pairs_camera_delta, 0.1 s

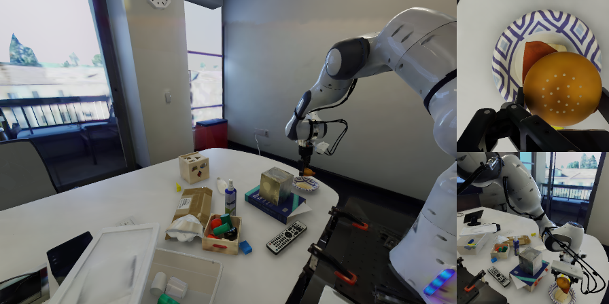R 426 120 1028, 6 95 32, -62 28 -73, 75. Camera 590, 0 -93 -37

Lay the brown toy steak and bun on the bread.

position x=+3 y=+43 z=+22 rotation rx=+0.3 ry=+0.0 rz=-0.3 grip=-12
